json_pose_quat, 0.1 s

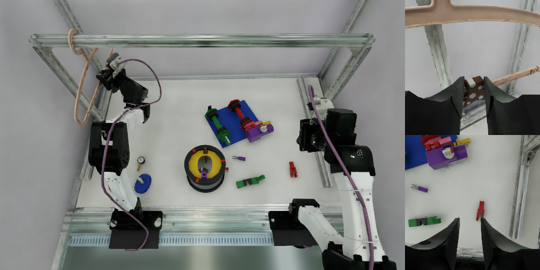R 220 -303 271, 74 7 -67, 9 -100 0, 30. L 492 420 330, 47 84 28, 87 -49 1, 25. Camera -167 16 969, 51 3 -86, -1 -100 -4
{"right": {"position": [0.220, -0.303, 0.271], "rotation": [0.018, -0.911, -0.044, -0.409], "gripper": 0.030}, "left": {"position": [0.492, 0.420, 0.330], "rotation": [0.403, -0.515, -0.306, -0.692], "gripper": 0.025}}

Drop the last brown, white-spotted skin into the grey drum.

{"right": {"rotation": [0.018, -0.912, -0.044, -0.408]}, "left": {"position": [0.463, 0.419, 0.340], "rotation": [0.404, -0.508, -0.313, -0.694], "gripper": 0.012}}
